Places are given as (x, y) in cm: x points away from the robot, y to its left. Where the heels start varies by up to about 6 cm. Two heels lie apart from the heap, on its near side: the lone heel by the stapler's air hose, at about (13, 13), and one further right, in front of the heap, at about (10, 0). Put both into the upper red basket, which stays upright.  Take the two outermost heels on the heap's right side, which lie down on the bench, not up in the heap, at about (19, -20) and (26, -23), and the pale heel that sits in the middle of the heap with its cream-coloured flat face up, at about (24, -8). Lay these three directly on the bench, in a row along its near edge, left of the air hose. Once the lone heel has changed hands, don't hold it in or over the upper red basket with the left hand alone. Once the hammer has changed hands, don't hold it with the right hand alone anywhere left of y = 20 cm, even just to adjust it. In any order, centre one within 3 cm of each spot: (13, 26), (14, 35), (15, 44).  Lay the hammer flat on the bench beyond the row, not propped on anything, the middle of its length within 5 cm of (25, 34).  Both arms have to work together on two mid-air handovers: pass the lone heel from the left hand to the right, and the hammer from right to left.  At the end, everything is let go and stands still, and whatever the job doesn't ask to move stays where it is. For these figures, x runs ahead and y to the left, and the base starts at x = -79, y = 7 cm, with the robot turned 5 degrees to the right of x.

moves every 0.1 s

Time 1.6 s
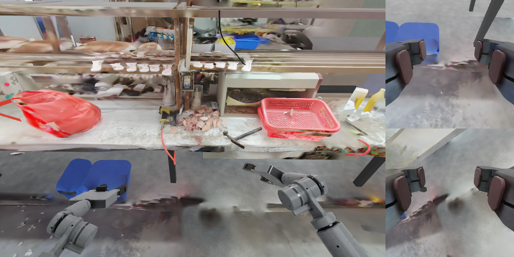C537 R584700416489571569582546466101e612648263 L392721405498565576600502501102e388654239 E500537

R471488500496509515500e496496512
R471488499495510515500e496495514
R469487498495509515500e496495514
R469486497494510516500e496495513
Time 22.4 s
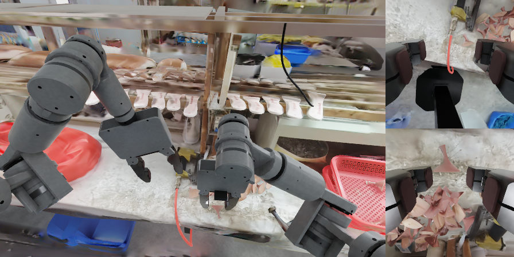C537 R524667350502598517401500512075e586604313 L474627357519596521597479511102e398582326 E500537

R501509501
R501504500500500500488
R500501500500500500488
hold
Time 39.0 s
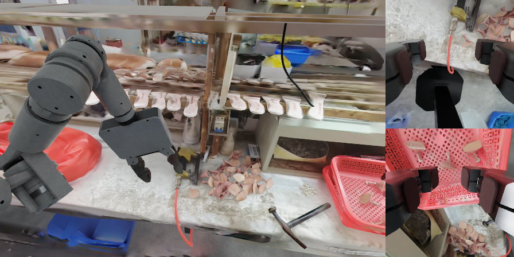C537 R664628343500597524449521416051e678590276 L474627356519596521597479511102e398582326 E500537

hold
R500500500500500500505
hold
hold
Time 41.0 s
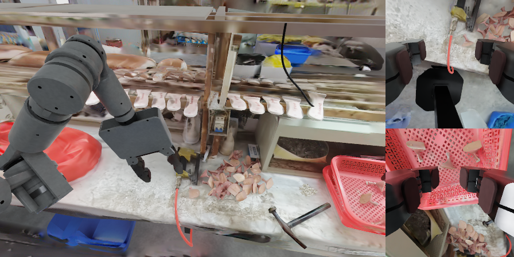C537 R664628343500597524449521416052e678590276 L474627356519596521597479511102e398582326 E500537

R500500500500500500506
hold
hold
R500500500500500500506
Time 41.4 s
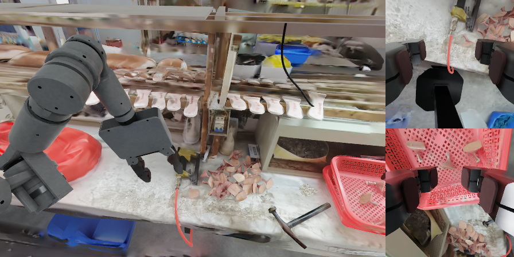C537 R664628343500597524449521416054e678590276 L474627356519596521597479511102e398582326 E500537

hold
hold
R500500500500499500506
hold
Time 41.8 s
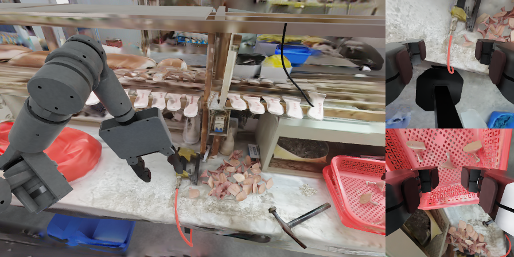C537 R664628343500597524449521416051e678590276 L474627356519596521597479511102e398582326 E500537

hold
R500500500500500500506
hold
hold
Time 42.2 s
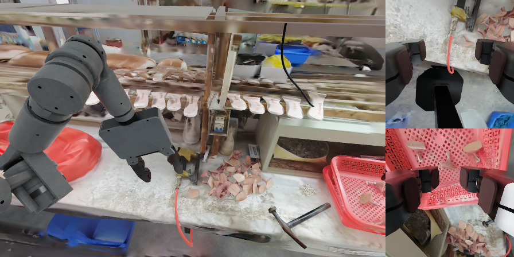C537 R664628343500597524450521416052e678590276 L474627356519596521597479511102e398582326 E500537

R500500500500500500505
hold
hold
hold
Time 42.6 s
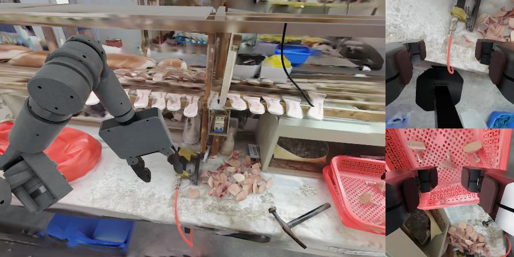C537 R664628343500597524450521416055e678590276 L474627356519596521597479511102e398582326 E500537

hold
hold
hold
hold
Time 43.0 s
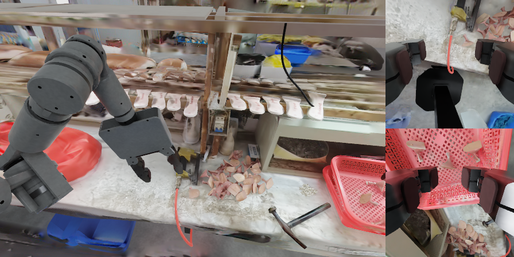C537 R664628343500597524450521416052e676591278 L474627356519596521597479511102e398582326 E500537

R478497510502493501500e492504511
R428486529508477502500e473511537
R392476537514466503500e456514553
R408478526512472502500e460511543
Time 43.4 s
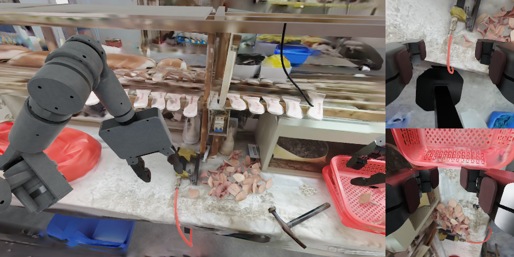C537 R635622354488593534478531407051e667594290 L473627356519596521597479511102e398582326 E500537

R458489510505488501500e480504520
R491497502
hold
hold
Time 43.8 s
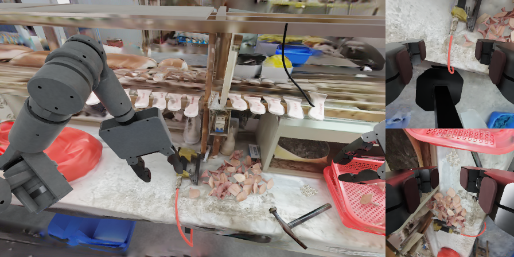C537 R628620355485592536484533407053e663595294 L474627356519596521597479511102e398582326 E500537

R500500500500500500505
hold
hold
R500500500500500500506
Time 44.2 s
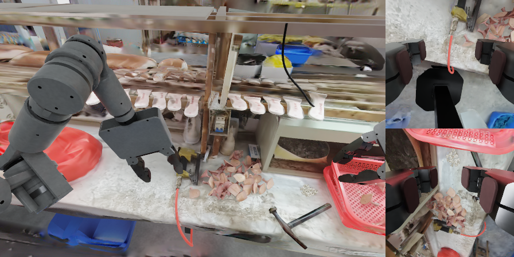C537 R628620355485592536484533407054e663595294 L474627356519596521597479511102e398582326 E500537

hold
hold
R500500500500500500506
R495507498498496498500e499501501
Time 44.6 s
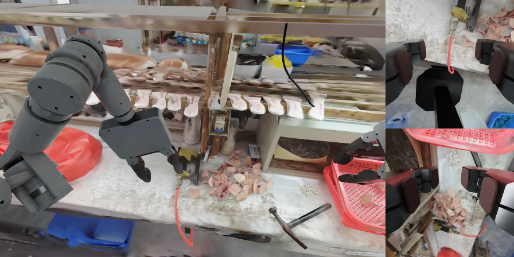C537 R628621355485592535485533407051e662595295 L474627356519596521597479511102e398582326 E500537

R482524493493488493500e494501504
R470543485488479489505e489501509
R466556477484473487500e485501511
R469558471482472487500e484501512
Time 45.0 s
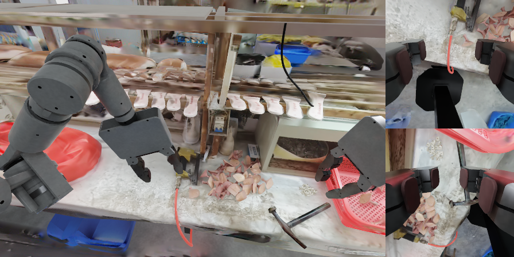C537 R617639348493599514521515403051e658595298 L474627356519596521597479511102e398582326 E500537

R477549472484476489500e485500512
R487532480489485493500e490500508
R495513491496495497500e496500503
R499502499
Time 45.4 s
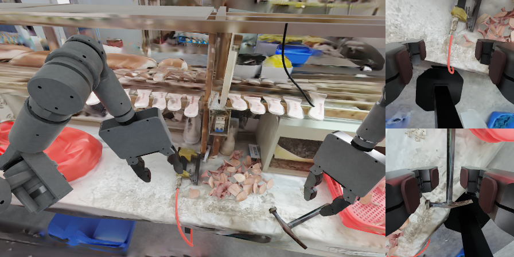C537 R611650341500600500539500408053e654595300 L474627356519596521597479511102e398582326 E500537

R500500500500500500505
hold
hold
R500500500500500500505
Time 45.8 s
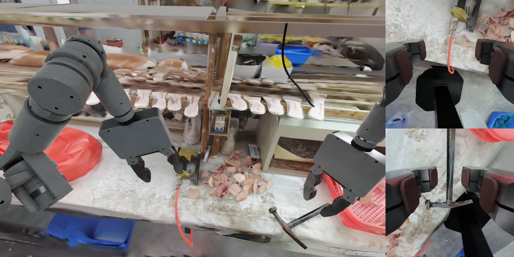C537 R611650341500600500539500408053e654595300 L474627356519596521597479511102e398582326 E500537

hold
hold
R500500500500500500507
hold
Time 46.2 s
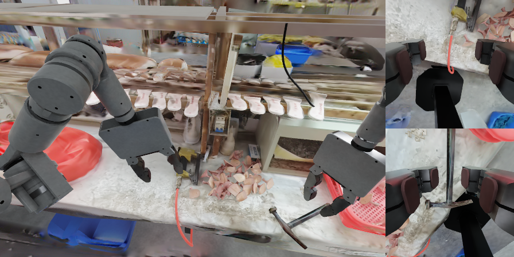C537 R611650341500600500539500408051e654595300 L474627356519596521597479511102e398582326 E500537

hold
R500500500500500500506
hold
hold
